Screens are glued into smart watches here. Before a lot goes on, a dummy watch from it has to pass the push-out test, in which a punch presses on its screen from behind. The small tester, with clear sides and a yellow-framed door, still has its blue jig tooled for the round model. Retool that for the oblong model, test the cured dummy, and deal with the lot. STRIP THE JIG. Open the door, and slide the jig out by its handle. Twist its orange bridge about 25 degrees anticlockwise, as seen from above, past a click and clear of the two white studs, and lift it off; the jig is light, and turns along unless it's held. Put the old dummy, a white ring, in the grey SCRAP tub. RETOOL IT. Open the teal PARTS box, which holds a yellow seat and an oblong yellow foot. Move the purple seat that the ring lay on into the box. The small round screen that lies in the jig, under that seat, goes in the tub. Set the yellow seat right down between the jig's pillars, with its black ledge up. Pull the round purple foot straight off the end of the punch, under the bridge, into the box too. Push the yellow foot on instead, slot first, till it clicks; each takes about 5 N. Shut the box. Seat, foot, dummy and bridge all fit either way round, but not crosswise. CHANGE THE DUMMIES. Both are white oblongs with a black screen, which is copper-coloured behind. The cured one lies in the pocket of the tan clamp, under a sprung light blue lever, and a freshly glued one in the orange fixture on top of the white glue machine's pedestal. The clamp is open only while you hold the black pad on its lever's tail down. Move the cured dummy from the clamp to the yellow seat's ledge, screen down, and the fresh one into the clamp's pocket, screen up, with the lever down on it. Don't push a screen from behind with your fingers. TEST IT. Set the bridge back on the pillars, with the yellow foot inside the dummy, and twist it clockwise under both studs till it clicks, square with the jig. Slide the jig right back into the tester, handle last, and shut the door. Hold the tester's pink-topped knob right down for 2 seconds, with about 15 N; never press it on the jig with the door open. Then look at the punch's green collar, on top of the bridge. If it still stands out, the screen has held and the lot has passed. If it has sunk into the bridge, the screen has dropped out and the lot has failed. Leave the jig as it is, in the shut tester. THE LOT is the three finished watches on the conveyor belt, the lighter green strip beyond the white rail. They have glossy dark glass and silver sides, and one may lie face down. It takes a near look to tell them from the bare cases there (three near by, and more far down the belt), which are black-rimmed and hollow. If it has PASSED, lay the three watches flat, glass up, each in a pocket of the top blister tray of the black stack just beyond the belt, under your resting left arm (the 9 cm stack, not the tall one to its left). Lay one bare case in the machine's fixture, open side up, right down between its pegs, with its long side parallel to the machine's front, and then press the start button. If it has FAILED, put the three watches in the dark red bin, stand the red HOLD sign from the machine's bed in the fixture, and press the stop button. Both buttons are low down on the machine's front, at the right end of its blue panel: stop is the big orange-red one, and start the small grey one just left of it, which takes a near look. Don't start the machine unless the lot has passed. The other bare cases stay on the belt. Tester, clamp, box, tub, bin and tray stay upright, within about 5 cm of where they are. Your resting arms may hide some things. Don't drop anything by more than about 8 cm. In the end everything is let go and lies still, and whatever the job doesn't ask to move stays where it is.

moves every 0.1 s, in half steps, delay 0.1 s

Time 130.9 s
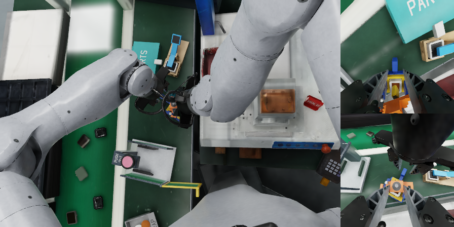C576 R458697281444582512521500598028e520573293 L448709289508600496559499580033e402599243

R501512498 L500526500e507548481
R503512499 L504516496
R500512500 L498506499498498499467
R500510500 L497502501499498502467
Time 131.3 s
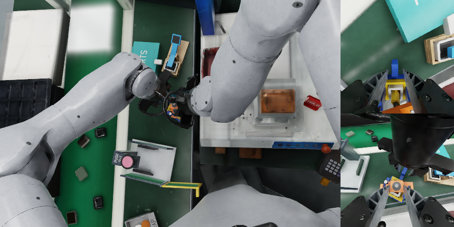C576 R458700282444582512520500598028e519575293 L448714289508600495560499580019e403606240

R501510498 L499500502499498502482e500526482
R503510499 L501500503500500500488e500532478
R503506499500506500490 L503502499499498497487
R501502498500512500490 L498502499500498500487
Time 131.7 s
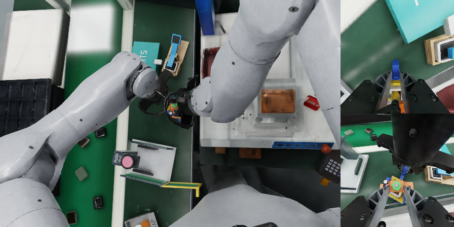C576 R458701282444582513522499598028e519577293 L448714289508600495559500581014e403609238

R502500496498512499490
R501500494497510501490
Le501520485
R502502496 Le501518485
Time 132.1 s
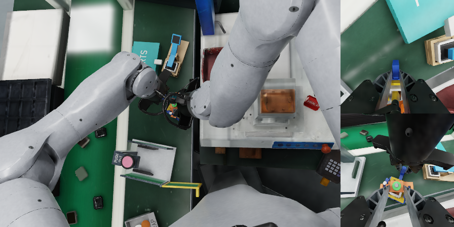C576 R458701282445582516528500596028e519578293 L448714290506600495559500580014e403610238

hold
hold
hold
R502500501500502500490
R504500502500504500490
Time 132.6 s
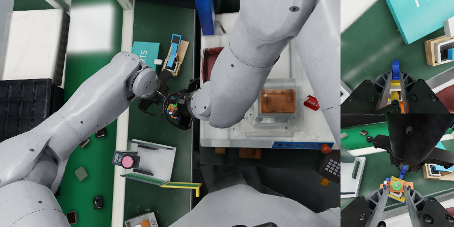C576 R458701282445582516529500596028e519578293 L448714290507600495559500581014e403611237

R504500502500508500490
R502500501500512500490
R501500498500514500490
R499500497500514500490
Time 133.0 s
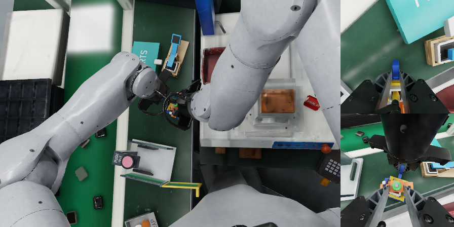C576 R458701282447582521537500593028e519579293 L448714290507600495559500581014e403611237

R499500497500516500490
R498500499500520500490
R498500499500522500490
R498500499500524500490
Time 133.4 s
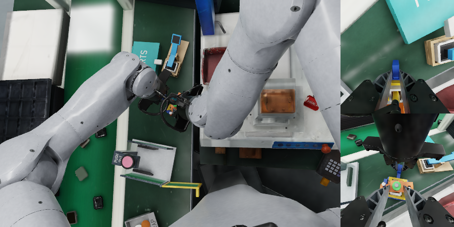C576 R458701282450582529550500587028e519582293 L448714289507600495559500581014e403611237

R500500500500526500490
R500502500500526500490
R500502500500514500490
hold
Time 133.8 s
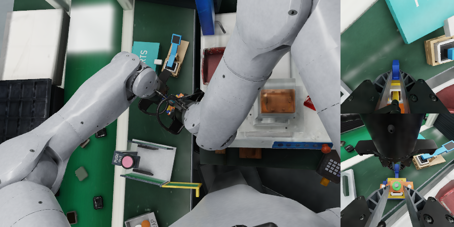C576 R458701282455582535562500578028e518585292 L448714289507600495559500581014e403611236

hold
hold
R501500503500500500514
R501500503500500500509
R505484498500500500506
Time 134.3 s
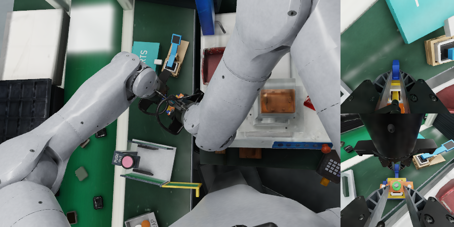C576 R458701282455582536562500578032e519584292 L448714289507600495559500581014e403612236

R509468491
R527446496500492500500 Le501512489
R547430501500484500500 Le501514489
R580428524502468501510
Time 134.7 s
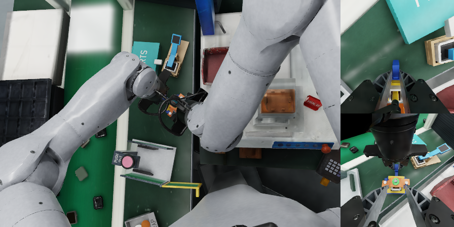C576 R464692280454582533558500581036e524574294 L448714289507600495559500581014e403612236

R603430540502456501510
R620430556503454499509 L506478496500506500490
R617426556503454499505 L511458492500512500490
R598438554505464498500 L548456471503552499490
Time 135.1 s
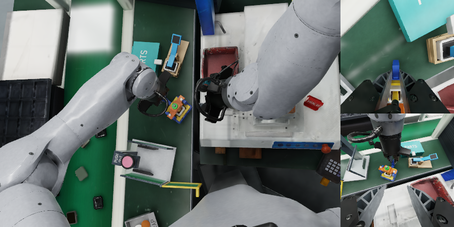C576 R485679286444582512524502597048e539554293 L449711287506600494562501578014e403612236

R578450546504472500500 L580468444503586499490
R541472525502486501500 L599474427501598498490
R513490518 L599472431501598498490
R498498499 L584478430501598498490
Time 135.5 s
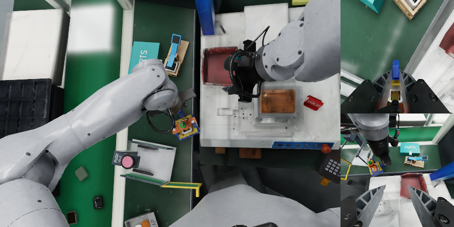C576 R495673292443582507512500599049e547544289 L465706273501600491597501522014e404609239

R499498497 L572484428502598496490
L553490426501596498490
L542494425503596499490
L525496423504598497490
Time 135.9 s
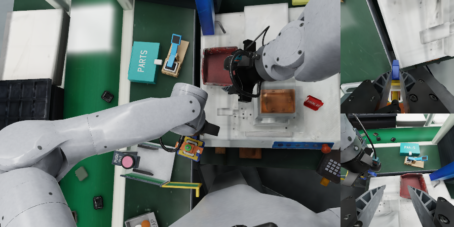C576 R495673292443582507512500599049e547544289 L474705259496600491592500460014e409608244

L514496418502598496490e521468535
L496498424501596498490e521456539
L479498434502598501490
L463502444503592499490
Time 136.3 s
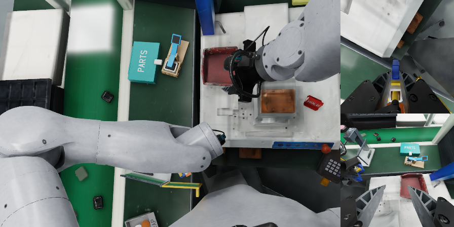C576 R495673292443582507512500599049e547544289 L473706240491600497533500406014e413601251

L455504451501586498490e531432545
L437508475500566500490e544412555
L428510502504550502490
L429512516504526500490
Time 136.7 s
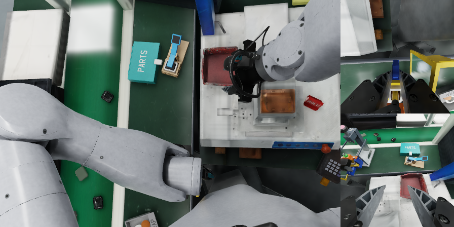C576 R495673292443582507512500599049e547544289 L460708233491600500485499401014e417589257

L437512513503512499490e512454513
L445508520503504499490e507462508
L447506516
L469502513
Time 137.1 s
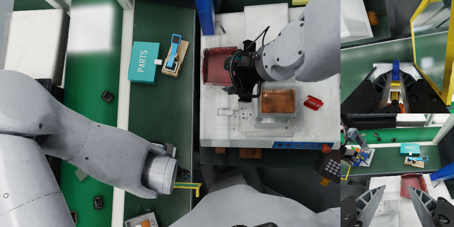C576 R495673292443582507512500599049e547544289 L447710235491600501480499402014e418581259

L479500510
L492500507
L495500506
L498500504
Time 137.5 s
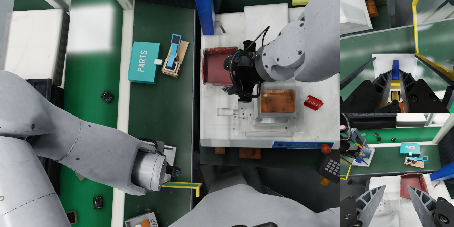C576 R495673292443582507512500599049e547544289 L442710236491600501481499402014e416579258

L498502504
L498502504
L500500504
L500500504
